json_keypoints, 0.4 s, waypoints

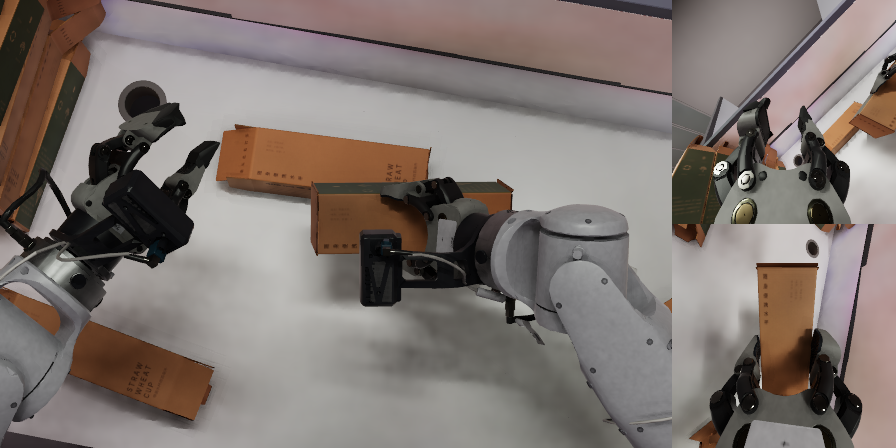R 439 -38 185, 19 67 -72, 90 18 41, 67. L 445 160 367, 89 -44 -8, -41 -72 -57, 36. Camera 205 -19 1293, 19 4 -98, 19 -98 0
{"right": {"points": [415.9, -117.4, 271.6, 400.0, -45.4, 167.4, 478.0, -29.7, 202.8]}, "left": {"points": [338.0, 212.7, 376.6, 433.7, 139.4, 350.8, 456.6, 179.6, 382.6]}}

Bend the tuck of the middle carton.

{"right": {"points": [448.1, -60.9, 270.4, 407.3, -3.4, 164.7, 490.0, 5.2, 170.3]}, "left": {"points": [363.5, 233.1, 415.0, 463.4, 163.1, 387.6, 487.7, 219.7, 420.5]}}
